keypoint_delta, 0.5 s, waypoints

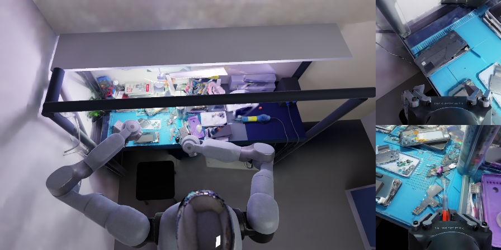R -53 1277 523, -22 82 52, 92 0 40, 14. L -368 1225 470, -31 93 19, 52 0 85, 87. Camera 1302, 0 91 42, 100 0 0

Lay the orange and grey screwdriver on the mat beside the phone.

R497483500512500507487500496 L500500500502500504497500496
